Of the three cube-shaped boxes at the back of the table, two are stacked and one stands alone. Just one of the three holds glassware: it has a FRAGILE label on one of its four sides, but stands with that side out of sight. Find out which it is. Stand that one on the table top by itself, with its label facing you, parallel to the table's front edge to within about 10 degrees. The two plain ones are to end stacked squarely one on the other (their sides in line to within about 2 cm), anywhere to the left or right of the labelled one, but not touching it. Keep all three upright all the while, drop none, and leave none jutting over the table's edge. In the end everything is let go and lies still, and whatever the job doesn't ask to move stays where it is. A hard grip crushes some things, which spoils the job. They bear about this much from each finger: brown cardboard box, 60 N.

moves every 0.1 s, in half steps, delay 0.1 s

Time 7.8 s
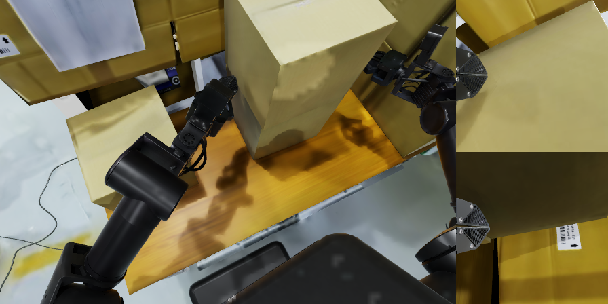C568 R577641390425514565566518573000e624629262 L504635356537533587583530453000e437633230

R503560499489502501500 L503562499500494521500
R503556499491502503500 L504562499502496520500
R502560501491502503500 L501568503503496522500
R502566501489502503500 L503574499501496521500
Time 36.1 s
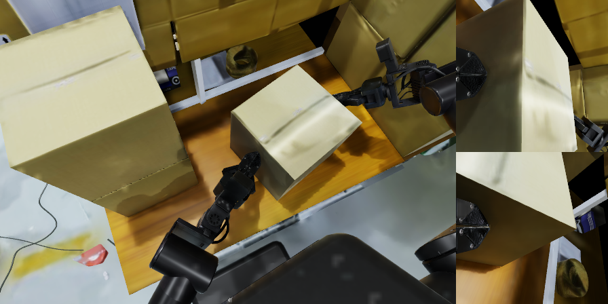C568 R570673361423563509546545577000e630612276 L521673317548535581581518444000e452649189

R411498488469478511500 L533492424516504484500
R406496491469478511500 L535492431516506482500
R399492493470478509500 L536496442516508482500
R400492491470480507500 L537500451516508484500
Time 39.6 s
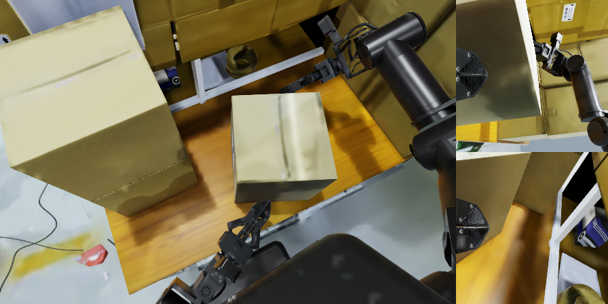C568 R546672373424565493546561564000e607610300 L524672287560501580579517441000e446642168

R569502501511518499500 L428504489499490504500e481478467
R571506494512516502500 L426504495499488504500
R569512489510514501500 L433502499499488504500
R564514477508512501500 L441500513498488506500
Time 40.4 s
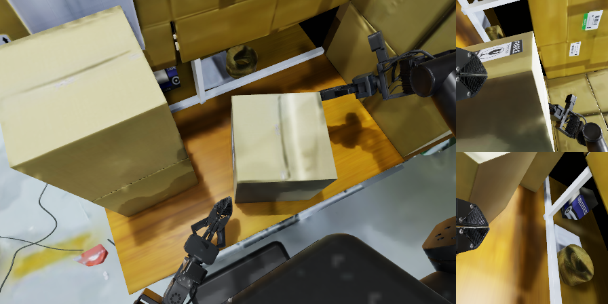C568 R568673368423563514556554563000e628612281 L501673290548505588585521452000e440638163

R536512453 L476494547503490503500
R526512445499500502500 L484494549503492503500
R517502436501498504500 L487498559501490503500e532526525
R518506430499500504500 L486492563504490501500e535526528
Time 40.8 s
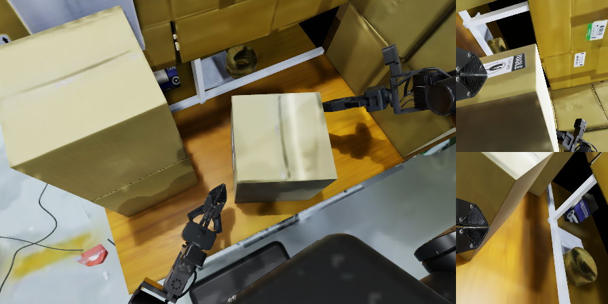C568 R574674358422560516555555563000e634612270 L497673300541506591588523458000e442641167

R513502428496498505500 L493492561502490501500
R508498425496496505500 L496496564501490503500
R504498430497498503500 L499490561503492503500
R503500453 L500494540
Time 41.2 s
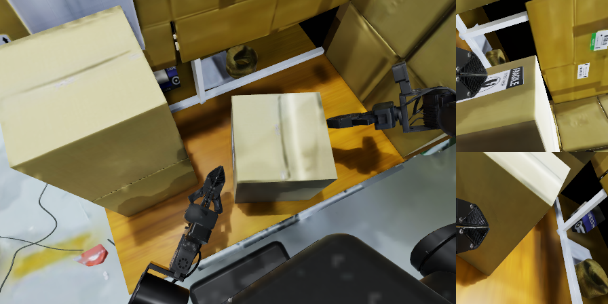C568 R576673344419558513552558563000e638613258 L496673312535506594590525465000e448646173

R500498460497498501500 L500494532502496501500
R500496462499498504500 L503498530
R499498464 L505496529502496501500
R499500470499498502500 L503498524
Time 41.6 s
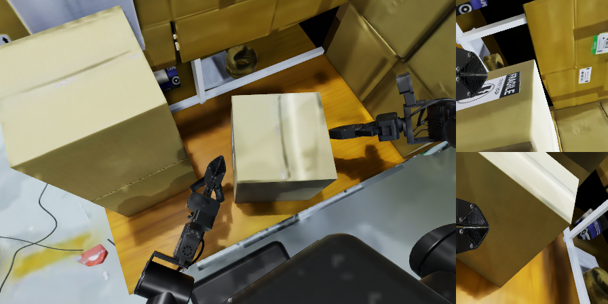C568 R576672335418556512550560562000e640613250 L496672320532505595591527468000e451648179

R499498477 L503500518
R500500481 L501500515
R499498485 L502498513499498502500
R500500487498498499500 L503500511
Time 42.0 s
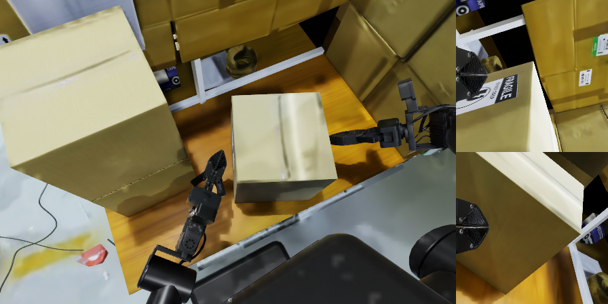C568 R575672331418556511549561563000e640613247 L496672323531505595591528469000e453649182

R500500487 L503496509
R500500487 L501498511
R500500487499500502500 L501500511
R501500492 L502500507
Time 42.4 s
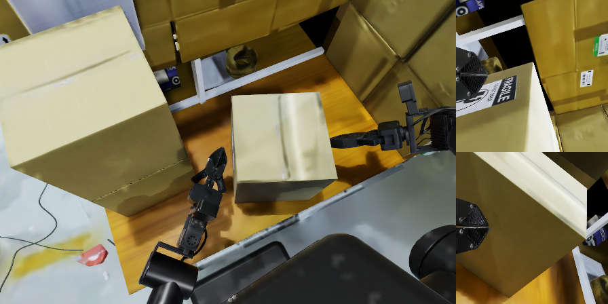C568 R575672329417555509548562562000e640613246 L496672325530505595591528470000e453649183

hold
hold
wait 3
R476500503501498503500 L520500504501508503500
R454500506 L539500510501516504500
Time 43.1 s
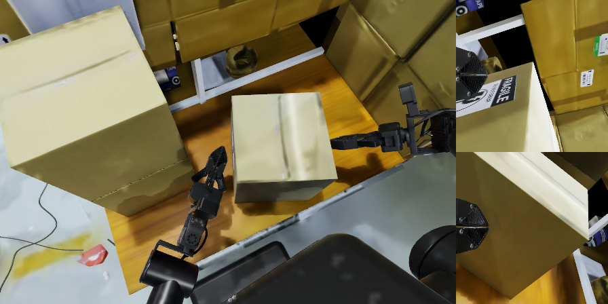C568 R575672328417555509548562562000e640613245 L497672325531505595591528468000e453649184

R455496502501496504500 L537496510501516503500
R469496498501496504500 L526494504501512503500
R482496496 L521496499502508501500
R485494493501496504500 L525496493500508500500
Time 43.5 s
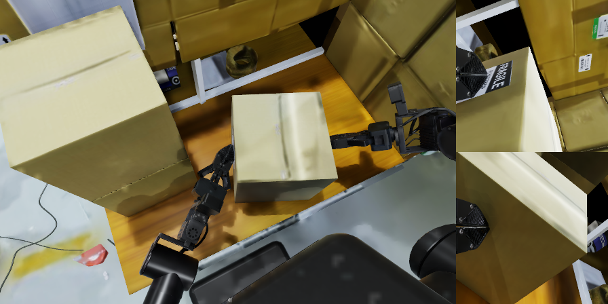C568 R568672329416554509546562564000e639615247 L503672327539506592587530461000e452649188

R485494495499496504500 L528496486501508498500
R482494498498496506500 L530496478501508498500
R477494513499494508500 L530494459501510498500
R474494527499492508500 L529494442498512499500
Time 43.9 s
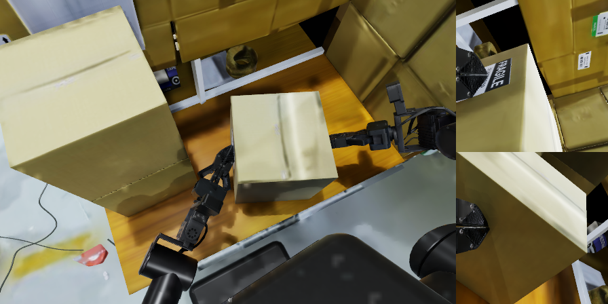C568 R568672330416553508545562564000e638616249 L503672325541506591586530459000e451649187

R465494543497490510500 L537494426498514499500
R458494552496488511500 L539492418498516499500
R462492540497490510500 L539492431498514499500
R457492536494488506500 L543492438497514501500
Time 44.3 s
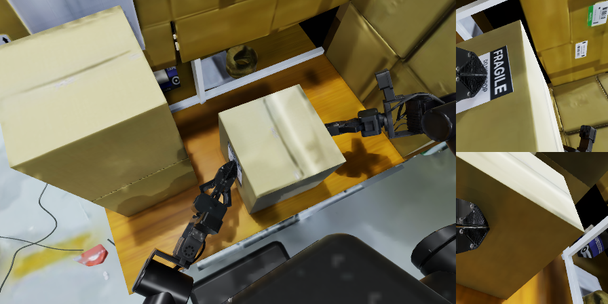C568 R563673340413550502539565565000e634616264 L506672312547508588583531453000e447646178

R449492540491486503500 L549492438499514502500
R443492538489484496500 L555492442501514503500
R440490531485484493500 L554492450502514501500
R437488526484484491500 L551490460504512501500e512498481
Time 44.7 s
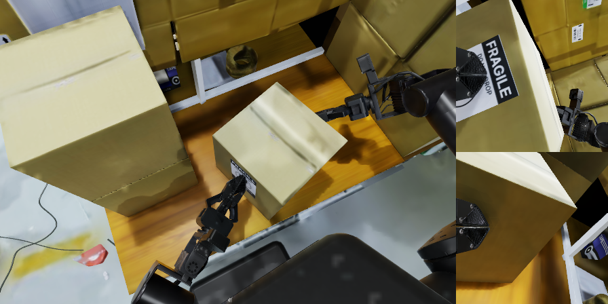C568 R556674349417555492538567564000e627614279 L513672302553511584578533447000e445644172

R432488522485484489500 L549490465505510504500e516500484
R427488518485482487500 L549490472507510504500
R426488516485480487500 L552490477511510506500
R421488510484478484500 L554490482515508507500
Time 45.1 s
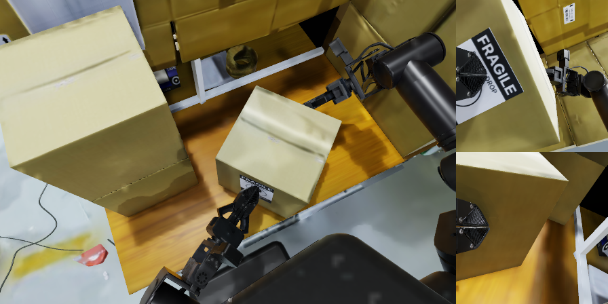C568 R547675355426564478541568561000e612611296 L523673295559510580572539443000e447644171

R418490505485474482500 L552490488516508509500
R412490499488470484500 L556490495521508513500
R416494492492472485500 L551488506525506514500
R442494490495482490500 L532486512518502508500
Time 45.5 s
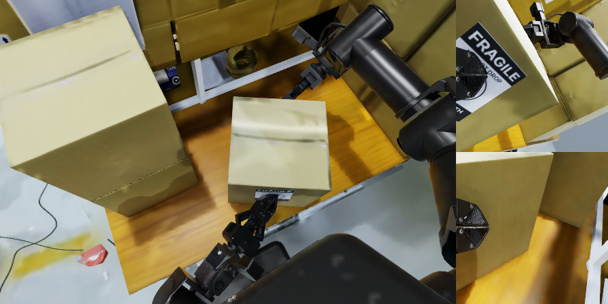C568 R533674357441572462539566564000e593606308 L536674291564507576562553443000e450646173

R456498486497486491500 L519486521518500508500
R464502486499488491500 L518486523520498511500
R461502483498488493500 L515486524518498510500
R471502484498490493500 L509486524517496507500
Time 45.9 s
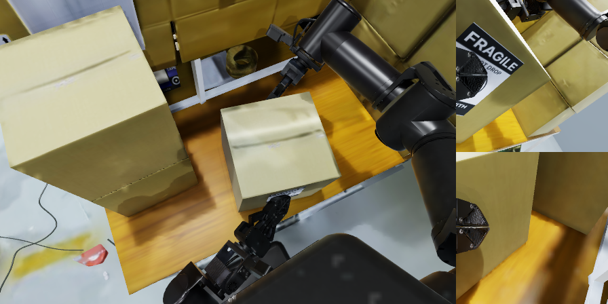C568 R526674357449575458538563568000e584603311 L541674291566504575557563447000e452647176

R483502486497496495500e487486506 L496486524511496504500
R486502485497496497500e494486506 L495486523508496502500
R494502487497496495500 L494486525510494503500
R487504487499496497500 L494486525510494503500
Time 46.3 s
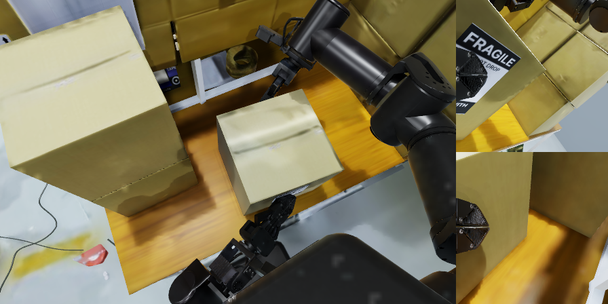C568 R523673356453577457537561570000e580601313 L545674291567502574553568450000e453648178

R486504485499496497500 L494486525510494503500
R486504485497496497500 L494486525510494503500
R486502485497496497500 L491486527510494503500
R488502486 L489488526510494503500
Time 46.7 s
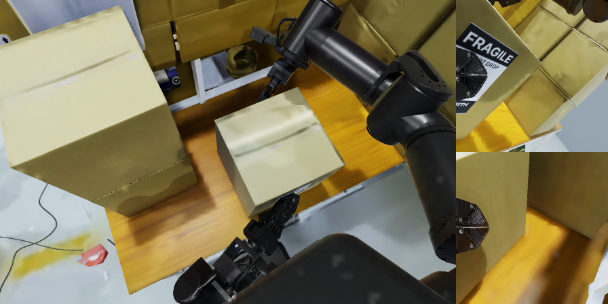C568 R521674355456579457536560572000e578600313 L547674291567501574551572453000e455649179

R494502487 L486488525506494502500
R495504488 L484486524504494499500
R497504489 L482486524504494499500
R499504489 L482486524504494499500
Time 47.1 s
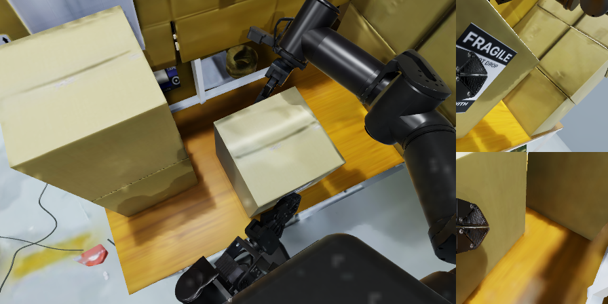C568 R520673355456579457536559572000e577600313 L548675292567501574550573454000e455649180

R499504489 L482484524503492499500
R499504489 L482484524503492499500
R499504489 L482486524504494499500
R500506487 L482486524504494499500
R500506487 L480486523504494499500
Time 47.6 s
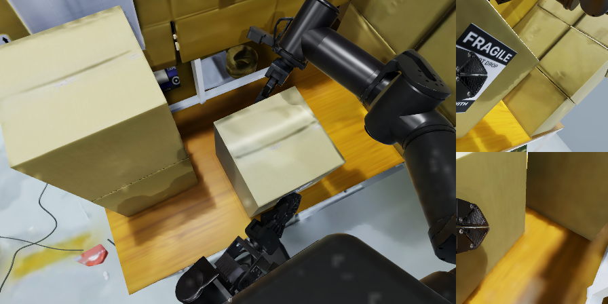C568 R520673355456579457536559572000e577600313 L548674292567501574550573454000e455649180

R500504487e499494502 L480486523503494499500
R500506487e499494502 L482486524503494499500
R503504490 L479484525504492499500
R503504490 L479484525504492499500
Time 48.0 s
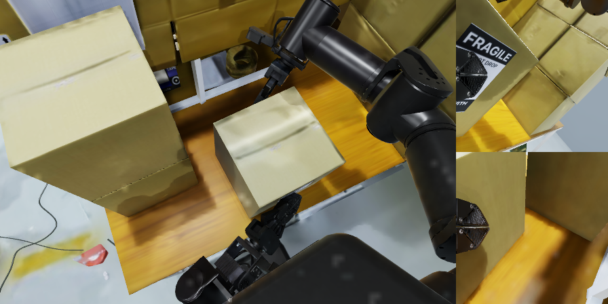C568 R519673354456579457536559572000e577599313 L548675292568501574549573453000e455649180

R501504490 L479484525504492499500
R501504490 L479486525503492497500
R501504490 L479486525503492497500
R498514493 L478488529504492499500
R494522498 L475488532504494499500
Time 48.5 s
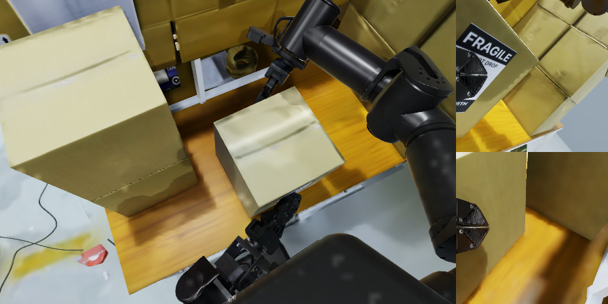C568 R520674355456579457536559572000e577599313 L548675292567501574550573454000e455649180

R490512505500498500500 L494490511503500499500
R486496512506500502500 L514490488501508498500
R493460535515500507500 L524464470499516497500
R501430555522502511500 L531442455498524499500
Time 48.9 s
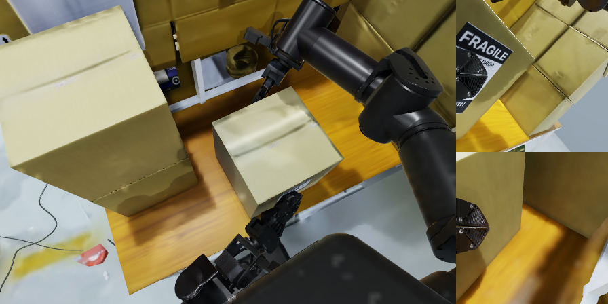C568 R518674357456580459535558574000e575598313 L549673291570501572549573452000e454649181

R529406547518502510500 L524420464498520499500
R548396522510500509500 L516410476500516500500
R563396508508500507500 L512400483501512498500
R568400497506500506500 L509404486500508500500
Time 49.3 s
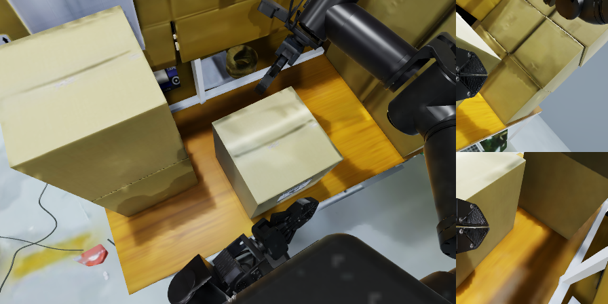C568 R525654364450580467531552580000e588592314 L555655284580502560540572443000e451648179

R543440497 L505440491
R514480502 L500478494
hold
hold
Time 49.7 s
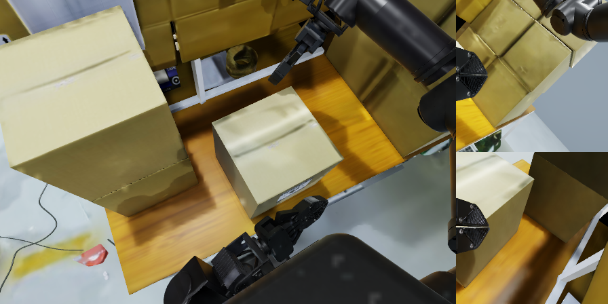C568 R531646363448580469530551581000e596588313 L556648283581502559540572443000e450647178

hold
hold
hold
hold
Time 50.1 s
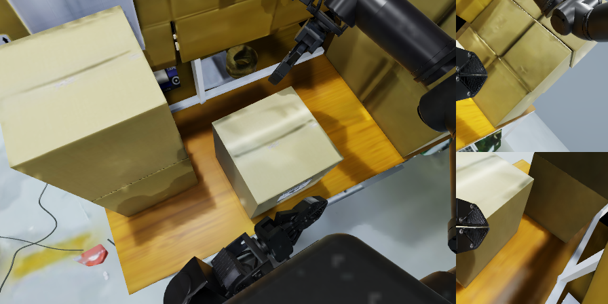C568 R531646363448580469530551581000e596588313 L555648283581502559540572443000e450647178

hold
hold
hold
hold
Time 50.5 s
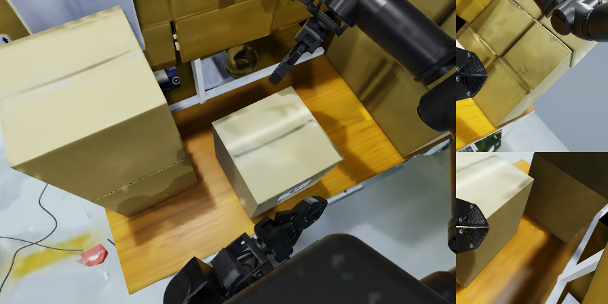C568 R531646363448580469530551580000e596588313 L555648283581502559540572443000e450647178

hold
hold
hold
hold
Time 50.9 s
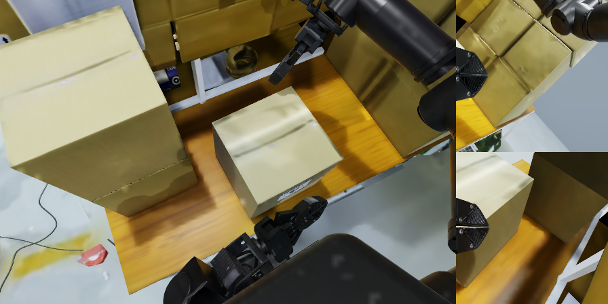C568 R531646363448580469530551580000e596588313 L555648283581502559540572443000e450647178

done
